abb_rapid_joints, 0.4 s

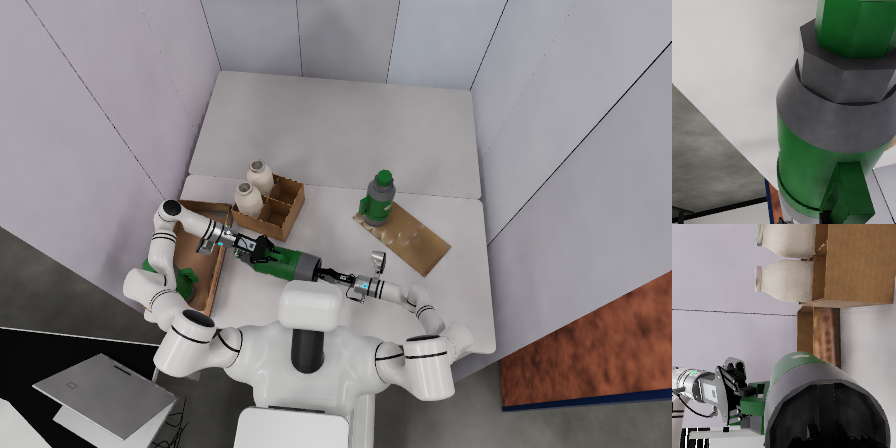R joints 19 109 -122 -48 -38 -63 137, 299 31 171, 21 97 -12, 2 -12 -99, 13. L joints -31 -87 86 52 -101 -100 -70, 317 152 234, -7 -84 -54, 97 -20 17, 16. Camera -128 -49 1354, 46 2 -89, 9 -100 2
T_ROB_R: MoveAbsJ [19.2,109.3,-122.4,-47.9,-37.6,-63.2,137.2], vmax, fine, tool0;
T_ROB_R: g_MoveTo 13.4;
T_ROB_L: MoveAbsJ [-30.9,-87.0,85.7,51.8,-101.4,-99.7,-70.1], vmax, fine, tool0;
T_ROB_L: g_MoveTo 16.3;

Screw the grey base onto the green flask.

T_ROB_R: MoveAbsJ [18.8,109.3,-122.3,-48.3,-37.6,-62.8,137.6], vmax, fine, tool0;
T_ROB_R: g_MoveTo 31.0;
T_ROB_L: MoveAbsJ [-31.0,-87.1,85.6,51.7,-101.4,-100.1,-69.9], vmax, fine, tool0;
T_ROB_L: g_MoveTo 0.0;
